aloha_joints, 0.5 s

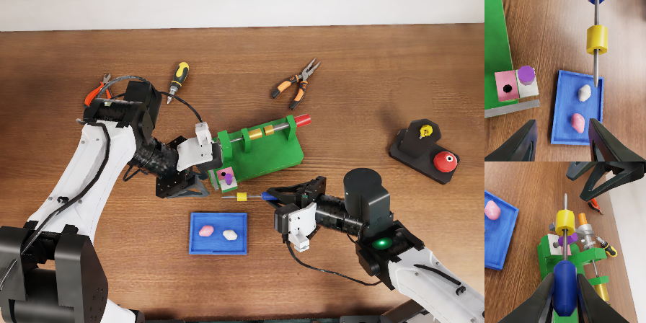R joints 24 68 21 18 -37 -68, 249 -27 149, 39 84 -38, 71 -1 70, 16. L joints -8 99 75 -71 38 73, 274 108 155, -16 -60 -78, -96 -8 26, 37. Camera 39 34 883, 36 0 -93, -2 -100 -1
[-0.144, 1.730, 1.318, -1.245, 0.666, 1.283, 0.39, 0.423, 1.183, 0.374, 0.307, -0.651, -1.191, 0.17]

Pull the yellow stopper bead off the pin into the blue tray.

[-0.208, 1.685, 1.330, -1.259, 0.725, 1.261, 0.38, 0.423, 1.183, 0.374, 0.307, -0.651, -1.191, 0.01]
